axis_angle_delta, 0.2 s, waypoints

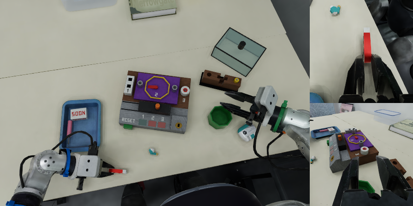R 273 -190 125, 64 73 -26, 75 -66 1, 23. L 180 151 16, -24 -73 -64, -95 32 -1, 9. Camera 104 41 686, 34 -8 -94, -23 -97 0

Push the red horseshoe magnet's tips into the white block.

right position: 0.0 0.0 0.0; gripper: 2.4
left position: 0.0 0.0 1.0; rotation: 0.30 -0.73 -0.61 0.4; gripper: 0.0
